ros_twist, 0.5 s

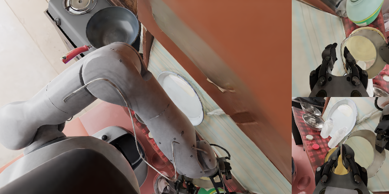R 266 -187 193, 65 75 -11, 65 -48 59, 4. L 373 -248 268, 33 -63 -70, -79 22 -57, 19. Camera 226 36 875, 15 20 -97, 80 -60 0

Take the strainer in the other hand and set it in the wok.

right_twist: {linear: {x: -0.001, y: 0.001, z: -0.001}, angular: {x: -0.01, y: 0.00, z: 0.01}}
right_gripper: {position: 0.000}
left_twist: {linear: {x: 0.001, y: 0.000, z: 0.001}, angular: {x: 0.00, y: 0.01, z: 0.00}}
left_gripper: {position: 0.000}
